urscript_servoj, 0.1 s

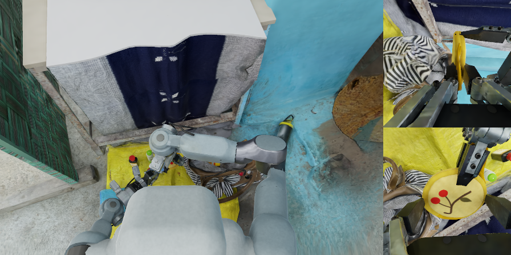R joints 1 77 -59 91 -33 -16 -85, 406 55 264, 13 -3 -99, 44 90 4, 91. L joints 86 -65 -19 -95 -96 29 21, 389 71 268, 70 -71 -12, 10 -7 99, 10. Camera -2 -21 1483, 42 -1 -91, -1 -100 1
servoj([0.0107, 1.3408, -1.0231, 1.5922, -0.5708, -0.2819, -1.4921]) # right
rq_move(27) # right
servoj([1.5068, -1.1267, -0.3258, -1.6524, -1.6673, 0.5112, 0.3698]) # left
rq_move(231) # left

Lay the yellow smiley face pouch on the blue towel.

servoj([0.0589, 1.3377, -1.0538, 1.6159, -0.5165, -0.3125, -1.4860]) # right
rq_move(0) # right
servoj([1.5014, -1.0980, -0.2964, -1.6538, -1.6927, 0.4799, 0.3704]) # left
rq_move(255) # left
